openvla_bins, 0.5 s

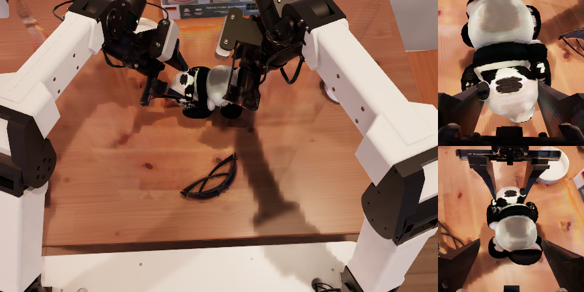R 25 -129 705, -48 17 86, 21 -93 30, 86. L -71 -125 774, 68 37 63, -20 92 -32, 55. Camera 789, -1 -32 -95

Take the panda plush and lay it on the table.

128 128 129 129 128 129 255 128 128 128 127 128 128 41
